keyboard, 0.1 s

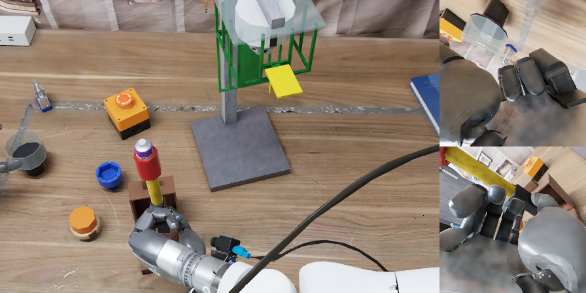R -114 763 442, -10 18 98, 99 7 8, 17, tips -44 -147 236, -46 -177 238, -11 -127 172, 11 -127 167, 23 -134 139. L -431 797 596, 60 70 39, -55 1 83, 90, tips -87 114 217, -89 225 216, -32 148 127, -13 150 125, 2 166 111. Camera 892, -2 80 61, 100 2 0

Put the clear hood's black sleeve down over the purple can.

R> x17 L> a2 f2 w1 z2
